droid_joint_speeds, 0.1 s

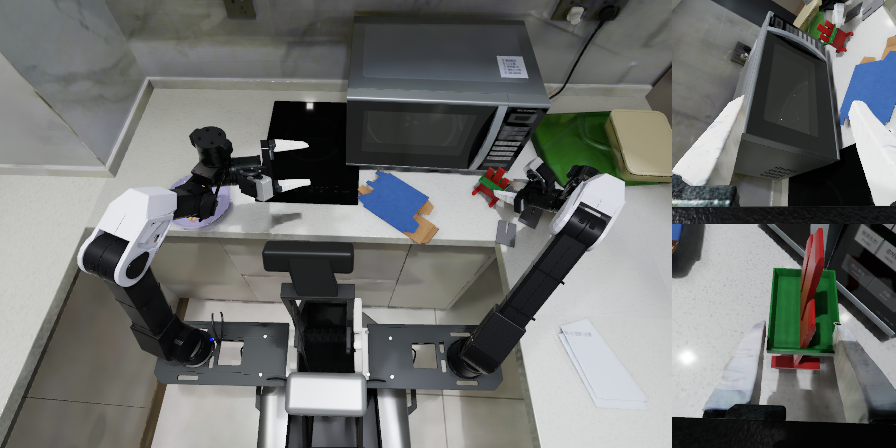R joints -36 139 -89 25 61 -73, 442 -462 78, 62 63 -46, 72 -70 1, 51. L joints -20 104 -52 -44 -57 66, 329 67 294, 23 -97 -12, -47 0 -88, 77. Camera -147 -36 888, 49 3 -87, 4 -100 -2

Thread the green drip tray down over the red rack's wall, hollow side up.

[0.00, 0.08, 0.06, -0.11, 0.00, 0.00, 0.60, 0.00, 0.00, 0.00, 0.00, 0.00, 0.00, 0.24]
